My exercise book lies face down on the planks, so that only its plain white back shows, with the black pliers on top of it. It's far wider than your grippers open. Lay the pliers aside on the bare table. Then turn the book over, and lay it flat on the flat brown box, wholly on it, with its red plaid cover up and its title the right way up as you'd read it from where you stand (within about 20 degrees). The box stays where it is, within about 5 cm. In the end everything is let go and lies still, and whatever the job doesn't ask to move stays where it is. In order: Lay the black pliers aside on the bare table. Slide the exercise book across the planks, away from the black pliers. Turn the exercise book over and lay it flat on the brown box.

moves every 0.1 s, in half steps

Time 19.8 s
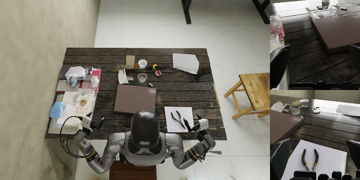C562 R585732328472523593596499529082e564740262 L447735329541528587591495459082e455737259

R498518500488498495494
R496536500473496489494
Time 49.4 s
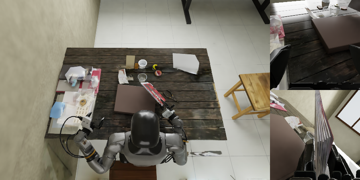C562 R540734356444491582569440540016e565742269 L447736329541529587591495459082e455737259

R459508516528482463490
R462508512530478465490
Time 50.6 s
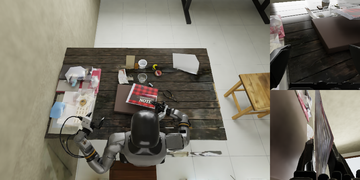C562 R526746356411499545510402517016e572739293 L447736329541529587591495459082e455737259

R486520495529470479490
R488520499523478481490
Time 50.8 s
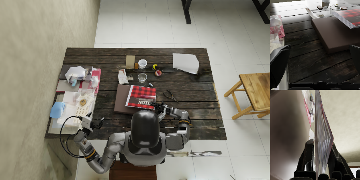C562 R524749355407502537502401511016e572738297 L447736329541529587591495459082e455737259

R492518504517488483490
R492510508512494489490e513484515
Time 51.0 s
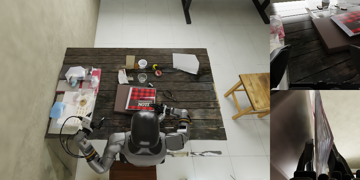C562 R524753354406506534497400509016e572737298 L447736329541529587591495459082e455737259

R495500512512496491490e513484513
R493494512512496495490
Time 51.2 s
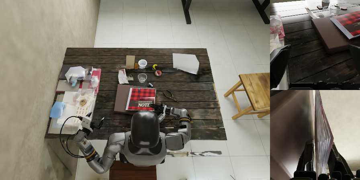C562 R524754354406508533494400507016e573736299 L447736329541529587591495459082e455737259

R490496510510498496490
R495498512510498494490
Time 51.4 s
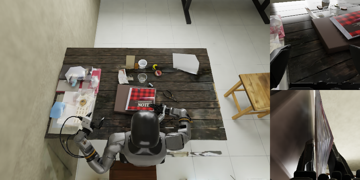C562 R523754354406508533494400506016e573736299 L447736329541529587591495459082e455737259

R494498510510498492490
R494502510508496492490
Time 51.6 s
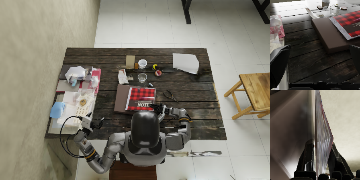C562 R523754354406508533492400504016e573736299 L447736329541529587591495459082e455737259

R496500510508496492490
R496500508506498494490
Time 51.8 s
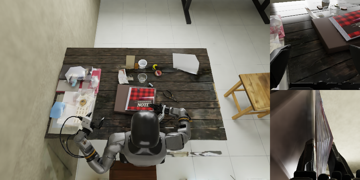C562 R523755354406509533491400503016e573736299 L447736329541529587591495459082e455737259

R498496508
R498496508
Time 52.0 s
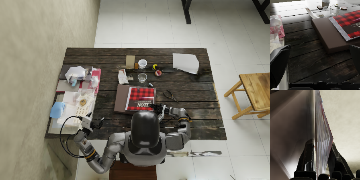C562 R523755354406509533491400502016e573736299 L447736329541529587591495459082e455737259

R498494508
R498494508
R500494508
R498494508
R500494508
R493492514
R487490521504498496490
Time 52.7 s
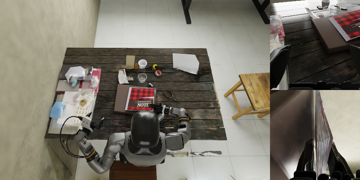C562 R522755354406510533491400502016e573736299 L447736329541529587591495459082e455737259

R487486521504498492514
R489484517501500488500
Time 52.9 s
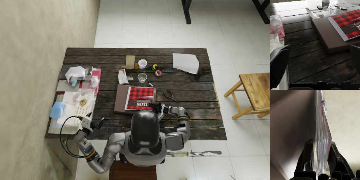C562 R521756356407515532486401503022e572736300 L447736329541529587591495459082e455737259

R491480512499500484518
R489472513499498484508
